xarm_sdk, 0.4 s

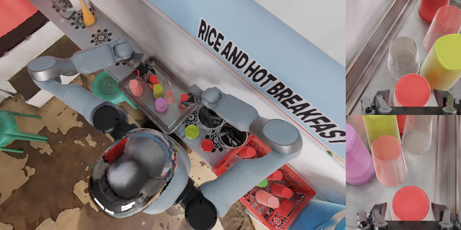R 361 152 98, -5 46 -88, 99 10 0, 67. L 322 387 100, 20 -42 -89, -90 -43 0, 67. Camera 67 -34 1142, 16 16 -98, 69 -73 -1
right.set_servo_cartesian([361.4, 152.4, 98.0, -179.7, -27.9, 95.7])
right.set_gripper_position(558)
left.set_servo_cartesian([321.9, 387.1, 100.3, -179.8, -27.6, -64.4])
left.set_gripper_position(563)

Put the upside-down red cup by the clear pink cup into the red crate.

right.set_servo_cartesian([362.8, 152.9, 98.3, -179.9, -28.0, 95.6])
right.set_gripper_position(411)
left.set_servo_cartesian([320.6, 386.8, 98.7, -180.0, -27.6, -64.2])
left.set_gripper_position(402)
